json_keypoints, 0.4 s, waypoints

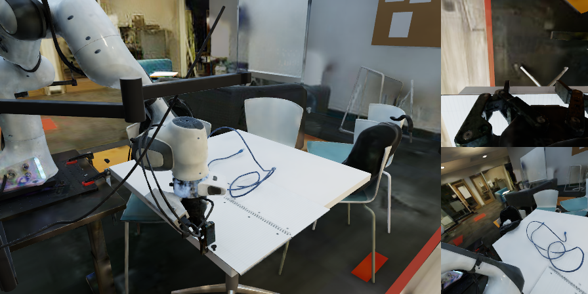R 256 -560 0, 1 0 -100, -1 100 0, 79. Camera -108 -1094 534, 60 71 -37, 76 -65 -1
{"arm": {"points": [254.9, -559.4, 119.9, 256.2, -609.1, 0.0, 255.2, -510.0, -0.2]}}

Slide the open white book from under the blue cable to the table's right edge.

{"arm": {"points": [261.4, -563.4, 113.8, 261.3, -612.8, -6.3, 261.8, -513.9, -6.2]}}
